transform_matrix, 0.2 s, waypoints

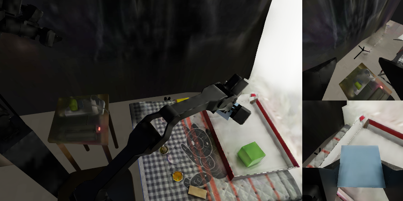R 616 -449 86, 65 -11 -75, -18 -98 -1, 50. L 350 253 292, 77 2 -63, 2 -100 0, 86. Camera -3 -510 769, 51 38 -77, 60 -80 0
right matrix: 0.735 -0.179 0.654 0.616 -0.138 -0.984 -0.113 -0.449 0.664 -0.007 -0.748 0.086; gripper: 0.050
left matrix: 0.634 0.019 0.773 0.350 0.011 -1.000 0.016 0.253 0.774 -0.001 -0.634 0.292; gripper: 0.086

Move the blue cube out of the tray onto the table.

right matrix: 0.732 -0.178 0.658 0.614 -0.136 -0.984 -0.114 -0.447 0.667 -0.006 -0.745 0.095; gripper: 0.043
